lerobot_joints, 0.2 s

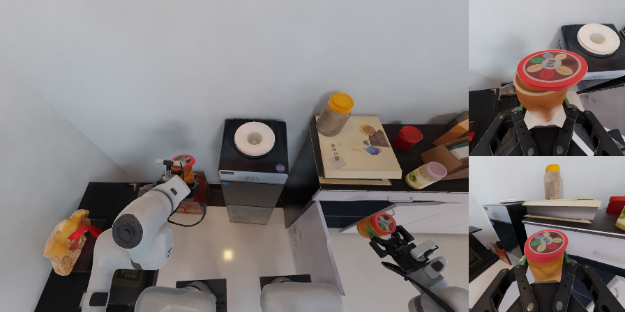R joints -3 -59 -85 -146 24 119 -108, 233 -543 463, 92 37 -16, 37 -93 -1, 70. L joints -9 -63 6 -158 3 137 6, 390 176 612, 66 -10 -75, -16 -99 0, 75. Camera 75 -20 1305, 51 1 -86, -4 -100 -4
{"right_j1.pos": -2.8, "right_j2.pos": -59.4, "right_j3.pos": -85.2, "right_j4.pos": -146.1, "right_j5.pos": 24.1, "right_j6.pos": 119.5, "right_j7.pos": -108.4, "right_grip.pos": 82, "left_j1.pos": -8.8, "left_j2.pos": -62.6, "left_j3.pos": 5.9, "left_j4.pos": -157.8, "left_j5.pos": 2.7, "left_j6.pos": 137.0, "left_j7.pos": 5.9, "left_grip.pos": 88}

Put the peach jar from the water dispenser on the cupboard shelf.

{"right_j1.pos": 4.0, "right_j2.pos": -58.0, "right_j3.pos": -90.9, "right_j4.pos": -140.5, "right_j5.pos": 22.1, "right_j6.pos": 120.4, "right_j7.pos": -110.2, "right_grip.pos": 34, "left_j1.pos": -8.8, "left_j2.pos": -62.6, "left_j3.pos": 5.9, "left_j4.pos": -157.8, "left_j5.pos": 2.7, "left_j6.pos": 137.0, "left_j7.pos": 5.9, "left_grip.pos": 40}
